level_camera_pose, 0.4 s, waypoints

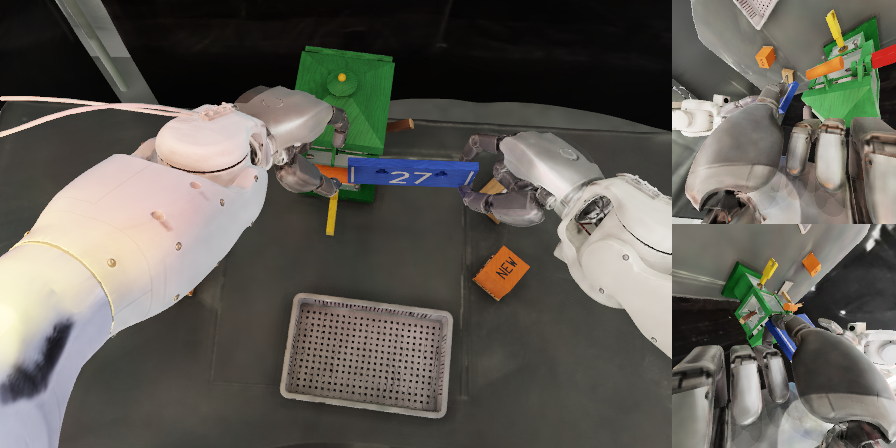R 154 701 278, -60 80 11, -13 4 -99, 8, tips -42 -85 194, -42 -100 193, -25 -77 96, -5 -80 91, 13 -87 82. L -5 670 289, 34 94 -4, 7 2 100, 42, tips -48 70 197, -47 121 198, -25 77 98, -4 79 93, 14 85 83. Camera 950, 0 95 30, 100 0 0
R539675319440580511487504401008t500500500i500500500m500500500r500500500l500500500 L499667322534594496507502600042t500500500i500500500m500500500r500500500l500500500

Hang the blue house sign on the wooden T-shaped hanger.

R539675319441580511487504401000 L501669321535594500505498600031t503505499i502495499
